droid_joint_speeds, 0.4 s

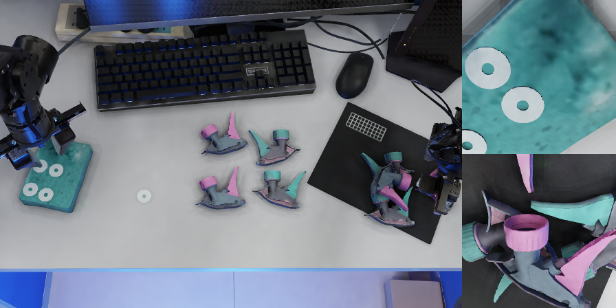R joints -20 91 77 -63 -7 89, 322 -398 128, 21 2 -98, -92 33 -19, 44. L joints -12 111 94 -70 0 -47, 367 226 89, -1 0 -100, 57 -82 -1, 32. Camera -8 -12 870, 43 -8 -90, -3 -100 7

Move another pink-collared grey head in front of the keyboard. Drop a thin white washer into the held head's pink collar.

[0.01, 0.10, 0.00, 0.04, 0.00, 0.01, 0.49, 0.00, 0.01, -0.09, 0.10, 0.00, 0.00, 0.64]
